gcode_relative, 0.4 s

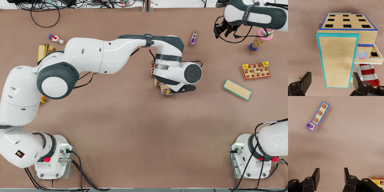R 577 -397 205, 0 1 -100, 22 -98 -1, 51. L 390 -133 145, 49 4 -87, -14 99 -3, 82. Camera -89 23 1038, 35 1 -94, 0 -100 -1

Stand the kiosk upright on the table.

T1 G91 G1 X-6.6 Y18.3 Z21.0 A-0.5 B2.2 C-0.1 S87.1
T2 G91 G1 X16.6 Y47.7 Z10.1 A-1.6 B2.5 C8.7 S82.0
